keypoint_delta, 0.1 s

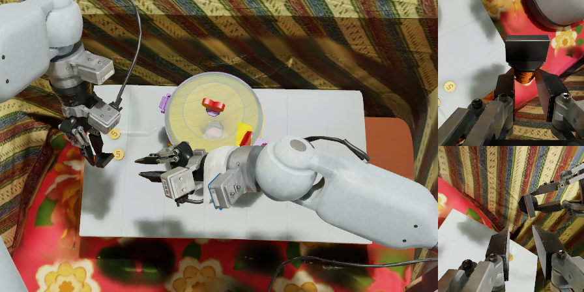R -141 995 235, -83 53 14, -24 -58 78, 25. L -238 1038 263, 9 84 -54, -48 -44 -76, 20. Camera 1316, 0 96 27, 100 0 0

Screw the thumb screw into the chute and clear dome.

R463494499524524517511521496 L507504490514505511500491488
